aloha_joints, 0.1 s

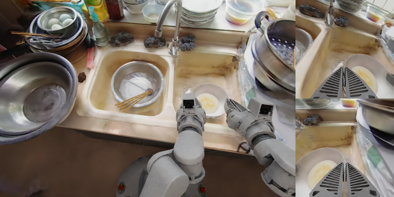R joints -65 -14 3 -139 48 -68 -43, 525 -261 126, 77 -10 -63, -13 -99 1, 6. L joints 54 -7 32 -115 -37 48 46, 543 -106 113, 76 -26 -60, -7 -95 31, 5. Camera 277 75 680, 42 2 -91, 2 -100 -1
[0.943, -0.116, 0.562, -2.013, -0.645, 0.841, 0.803, 0.04, -1.132, -0.252, 0.044, -2.435, 0.839, -1.185, -0.756, 0.05]

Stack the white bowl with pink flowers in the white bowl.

[0.944, -0.118, 0.563, -2.009, -0.646, 0.844, 0.805, 0.00, -1.134, -0.251, 0.041, -2.435, 0.835, -1.182, -0.757, 0.00]
